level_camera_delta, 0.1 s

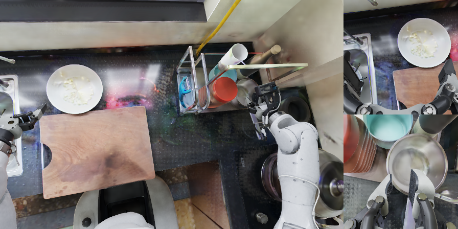R 491 692 210, -15 70 70, 94 -12 32, 26. L -304 626 130, 0 56 83, 100 -1 1, 121. Camera 847, 22 96 18, 98 -22 0

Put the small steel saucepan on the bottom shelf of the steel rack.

R501499498500500500501
